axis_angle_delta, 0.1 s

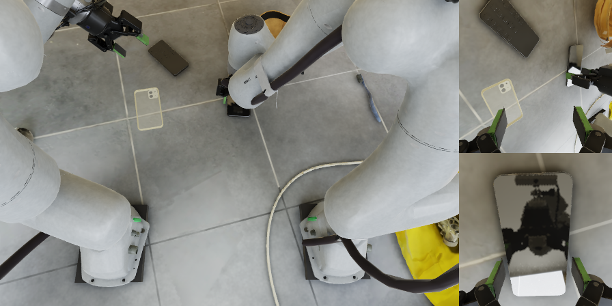R 405 -49 8, -1 0 -100, -4 -100 0, 88. L 471 249 184, 0 -57 -82, 0 -82 57, 88. Camera -118 23 920, 35 -4 -94, -1 -100 4

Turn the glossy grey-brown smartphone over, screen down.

right position: 0.0 0.0 -0.2; rotation: 0.36 0.87 -0.34 0.1
left position: 0.0 0.0 0.0
